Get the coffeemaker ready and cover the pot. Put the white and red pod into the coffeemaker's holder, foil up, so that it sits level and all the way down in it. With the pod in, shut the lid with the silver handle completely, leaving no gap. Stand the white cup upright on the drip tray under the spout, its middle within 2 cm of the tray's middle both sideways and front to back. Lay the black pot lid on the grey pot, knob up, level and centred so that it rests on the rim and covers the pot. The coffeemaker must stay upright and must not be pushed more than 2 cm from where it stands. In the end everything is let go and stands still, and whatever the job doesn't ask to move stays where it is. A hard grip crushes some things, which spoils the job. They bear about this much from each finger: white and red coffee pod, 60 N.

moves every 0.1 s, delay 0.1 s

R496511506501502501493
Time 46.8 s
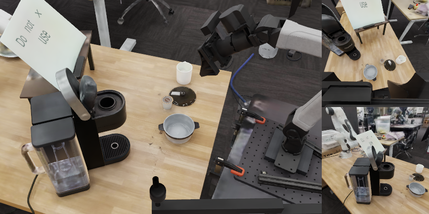C547 R534674455433566534544499590073

R492522512501504502493
R492539514500505500500
R496556515498506496500
R496561517497508495500
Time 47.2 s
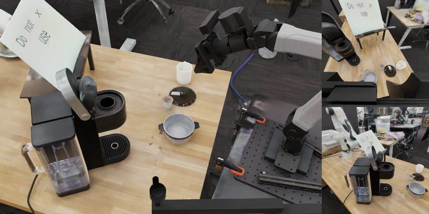C547 R529674458427557537544498590066

R496564518497509495500
R497565518496509495500
R498565518496509495500
R499565518496510495500
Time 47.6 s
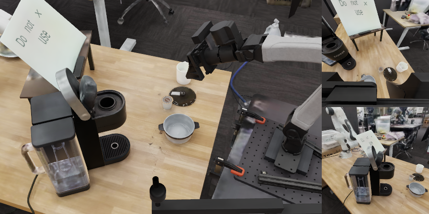C547 R524685464427554542549498587066

R499566517496510495500
R500566516496510495500
R501566516496510495500
R502566516496509495500
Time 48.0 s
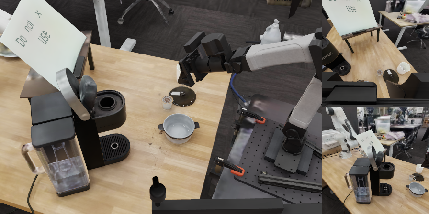C547 R518697470428551548554498584066

R503566516496509495500
R504567515496509495500
R504567514496510495500
R505564512496509495500
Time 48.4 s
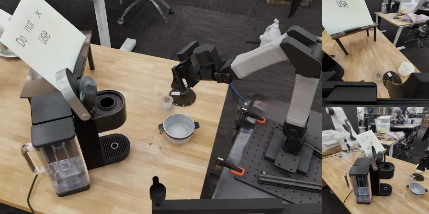C547 R513709477430547553559498580066

R509553508496508495500
R510547506496507495500
R509541507496507496500
R509541506496506496500
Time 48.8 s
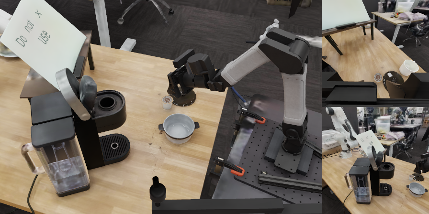C547 R510720481432546557564499577066

R509538506496506496500
R507531506497505497500
R506527506498505498500
R505524506498505498500
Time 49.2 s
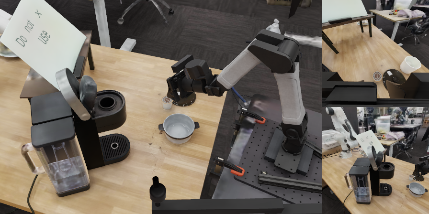C547 R510728483434547558566499575066

R505523506498505498500
R505523506498504498500
R504522506498504498500
R506520504497504497500
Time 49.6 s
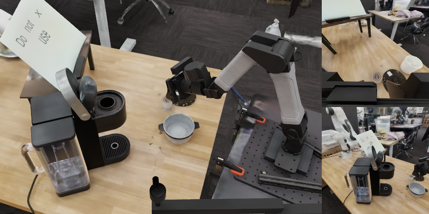C547 R509731484435546560567499574066

R507518503497504497500
R507516503497503498500
R507516502497503498500
R508517502497503497500
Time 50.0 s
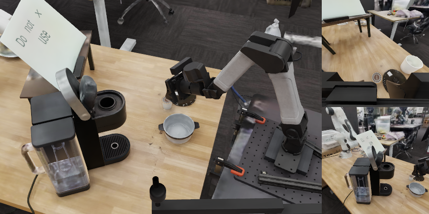C547 R509732485435546560568499574066

R507517501497503497500
R506514501498502498500
R504508501
R503503500
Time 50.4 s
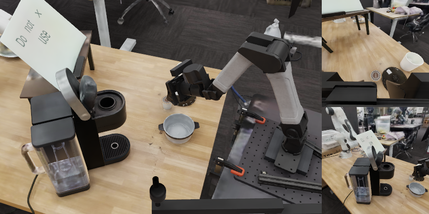C547 R510735485437549561569499572066

hold
hold
R501501499
R501502499
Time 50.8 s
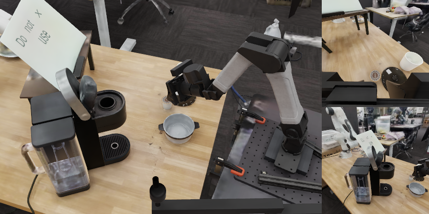C547 R510735485437548561569499572066

R502502499
R502502499
R502502498
R502503498
R502503498
R502502498
R502503498
R501502499
hold
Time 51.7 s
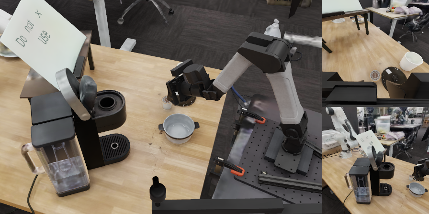C547 R510735485437548561569499572066

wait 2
R495508505
R490515510
R485519515
R481512519
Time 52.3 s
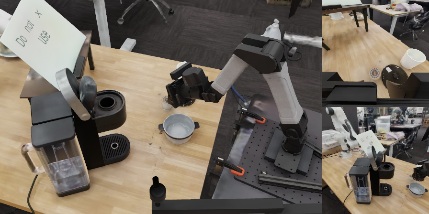C547 R511741485439552560570498572066

R478503520502500504500
R479499517502499504500
R482496513502499503500
R485497510502499503500
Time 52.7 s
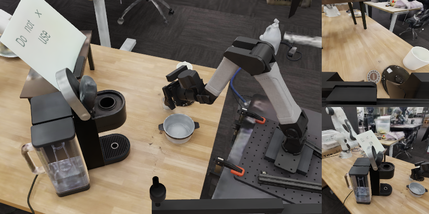C547 R508747489440552561571498571066

R487498508502498503500
R488499508502498503500
R488500507502498503500
R487499508502499503500
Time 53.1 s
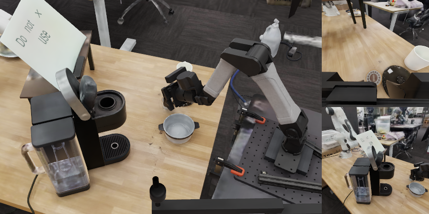C547 R507750490440552561571498571066

R487498508502499503500
R488495507502498503500
R488492507502498503500
R488491507502498503500
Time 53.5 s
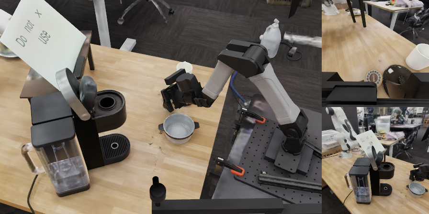C547 R507752491440552561571498571066

R488490507502498503500
R489491506502498503500
R489491506501498503500
R492492505
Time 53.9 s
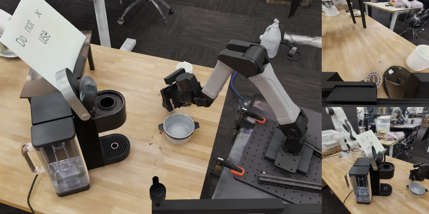C547 R506752491440551561571498571066

R495495503
R498499500
hold
hold
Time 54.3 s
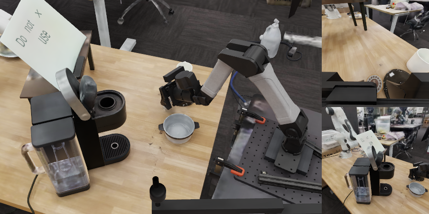C547 R504750493438549561570499571066

hold
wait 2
R500500500500501500462
R500500500500501500462
R500500500500500500476
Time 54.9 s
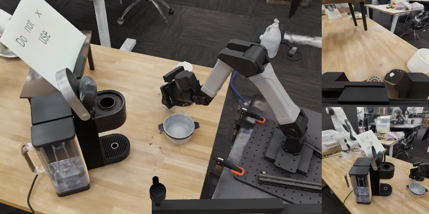C547 R504750493438549561570499572045

R500500499500500500490
R500500499500500500490
R500500499500500500490
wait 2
R500488499
R500475499
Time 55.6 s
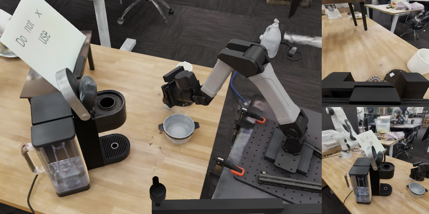C547 R504750493438549561570499572039

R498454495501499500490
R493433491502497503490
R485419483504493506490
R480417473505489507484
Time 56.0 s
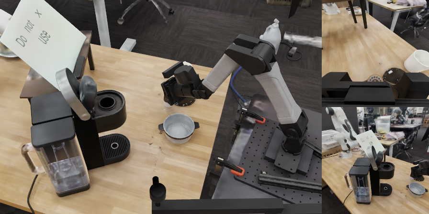C547 R505742491440554559569498572036

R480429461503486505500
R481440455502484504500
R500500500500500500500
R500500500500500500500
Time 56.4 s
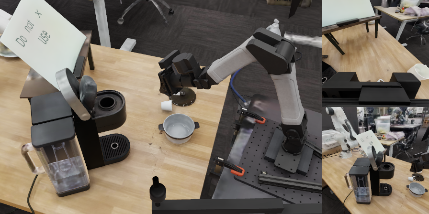C547 R498722480431550552560499580028

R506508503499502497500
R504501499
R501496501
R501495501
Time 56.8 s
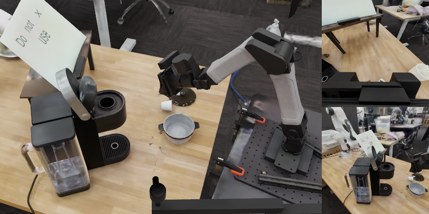C547 R499724480432552551560499580028

R503498504500498497530
R505501507499495494530
R503502508497490490517
R501504511497486488500
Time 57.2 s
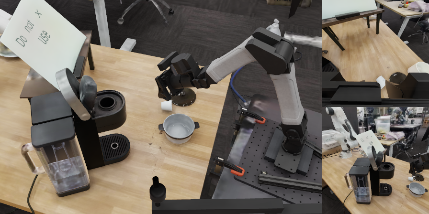C547 R500726480434558548558497582060

R500508511496482486500
R501513508495480485500
R501514507495479485500
R500513508495479486500
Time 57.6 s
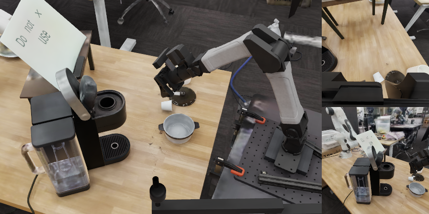C547 R502729483440571536546494588058

R499512509496479487500
R499512509496479487500
R500512509496481487500
R500511509497483489500
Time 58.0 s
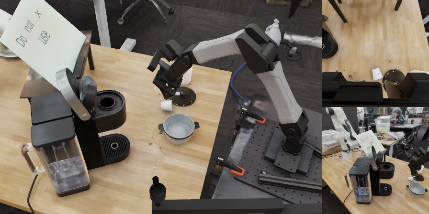C547 R504734484450584519527495596058

R499509509498485492500
R500509509498486493500
R501509509498488493500
R501510509497488492500
